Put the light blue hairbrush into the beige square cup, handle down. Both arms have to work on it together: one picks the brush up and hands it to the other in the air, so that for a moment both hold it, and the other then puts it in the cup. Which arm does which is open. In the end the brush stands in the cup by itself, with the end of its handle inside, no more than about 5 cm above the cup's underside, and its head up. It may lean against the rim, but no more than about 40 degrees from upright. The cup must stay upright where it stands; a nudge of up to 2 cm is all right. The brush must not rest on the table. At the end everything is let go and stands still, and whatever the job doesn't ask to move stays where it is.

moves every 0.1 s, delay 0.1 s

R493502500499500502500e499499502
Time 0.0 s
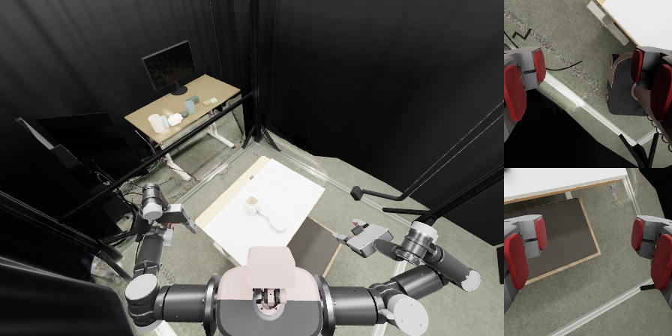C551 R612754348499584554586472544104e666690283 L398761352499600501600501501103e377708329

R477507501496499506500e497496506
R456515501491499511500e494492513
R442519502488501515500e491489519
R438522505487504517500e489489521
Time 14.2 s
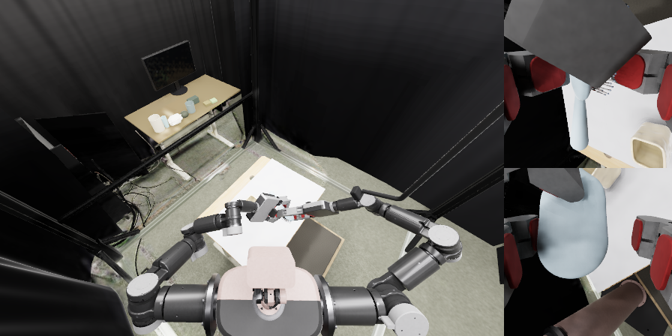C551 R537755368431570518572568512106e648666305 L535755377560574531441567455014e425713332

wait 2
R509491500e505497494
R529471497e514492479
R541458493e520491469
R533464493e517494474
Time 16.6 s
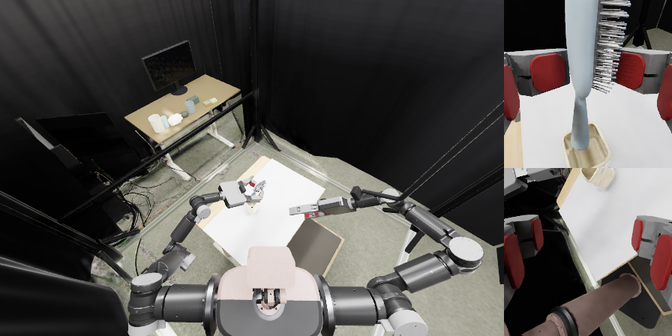C551 R552741364431570518572568512106e654663294 L504760416579544544543513411014e399738321

hold
L500508500e500501499
L501528500500501500491e500507494
L500551499e501512489
L496563498e501515486
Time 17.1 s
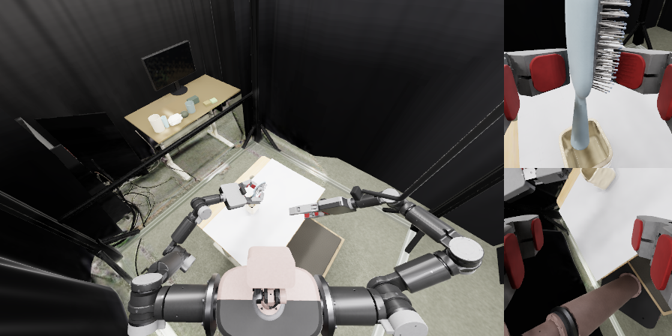C551 R552741364431570518572568512106e654663294 L504771416579543544542514410014e399740318

L493561497e501514486
L493542497e501509491
L497517498e500504496
L500503500
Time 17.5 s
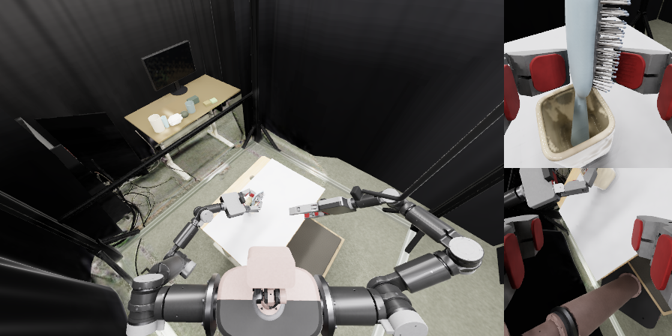C551 R552741364431570518572568512106e654663294 L502790415579544543542513410014e399744314

hold
hold
hold
hold
L500500500500499500540
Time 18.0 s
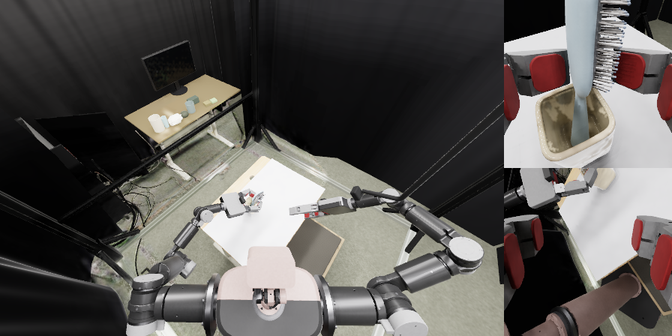C551 R552741364431570518572568512106e654663294 L502789415579544543542513410014e399745314

L500500500500499500540
L500500499500500500540
L500499500500500500540
L500500500500500500540
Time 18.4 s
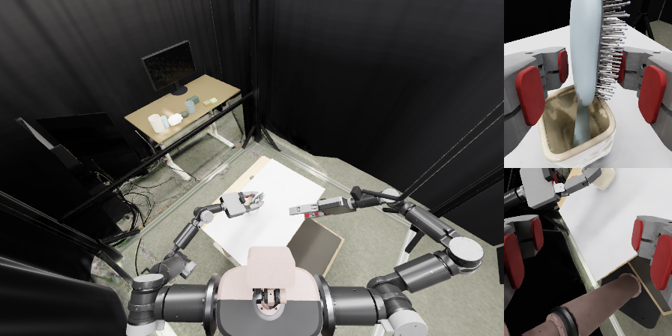C551 R552741364431570518572568512106e654663294 L502789415579544544543513411080e399745314

L500500500500500500525
L500500500500500500511
hold
hold
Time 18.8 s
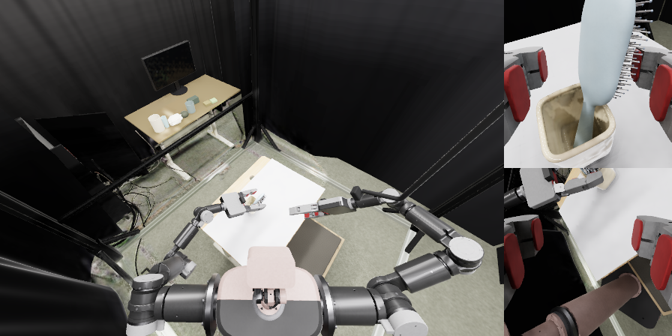C551 R552741364431570518572568512106e654663294 L502789415579544544543513411106e399745314

hold
L496497499e497501498
L486488495499499499500e488503494
L475478490e478505489
L470474485e473504487
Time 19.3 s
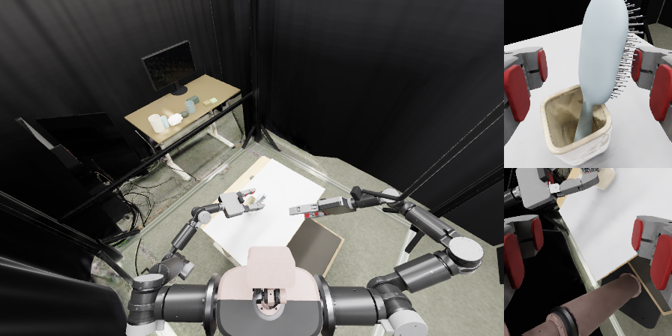C551 R552741364431570518572568512106e654663294 L499785413579543544543511411106e396746312

L469475482e472503486
L474479481501501501500e476502487
L483488487e485501492
L493496496e494500496
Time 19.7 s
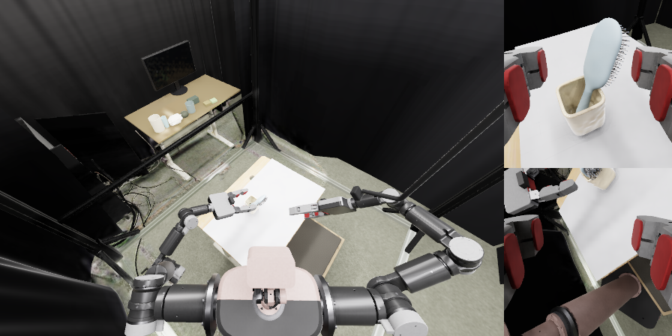C551 R552741364431570518572568512106e654663294 L487775406579543544543512410106e386747308

hold
hold
hold
hold
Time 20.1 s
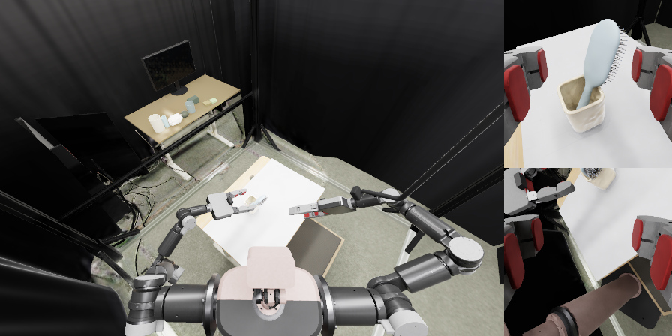C551 R552741364431570518572568512106e654663294 L486775406579543544543512410106e384747307

hold
hold
hold
hold
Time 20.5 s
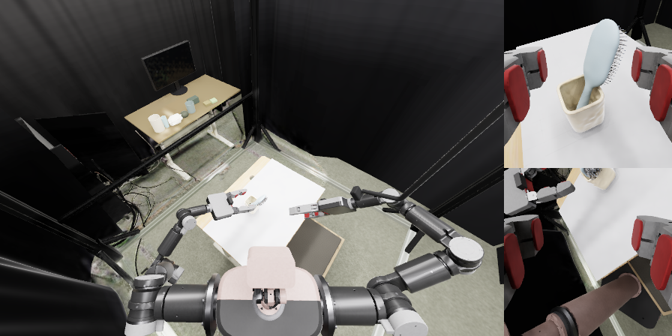C551 R552741364431570518572568512106e654663294 L486775406579543544543512410106e384747307

hold
hold
hold
hold
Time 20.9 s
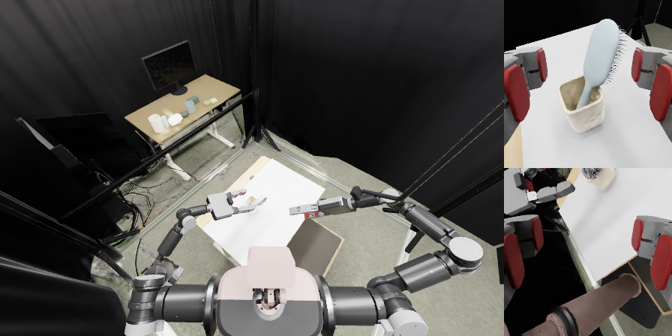C551 R552741364431570518572568512106e654663294 L486775406579543544543512410106e384747307

hold
hold
hold
hold
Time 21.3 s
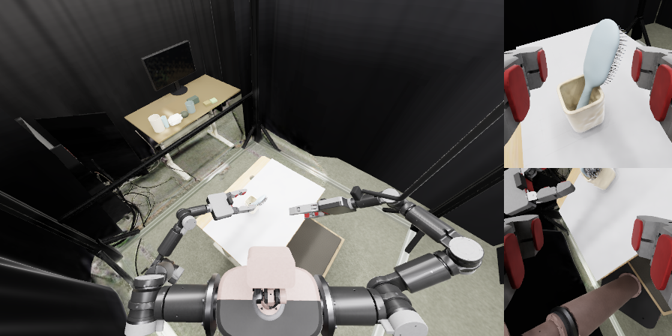C551 R552741364431570518572568512106e654663294 L486775406579543544543512410106e384747307

done
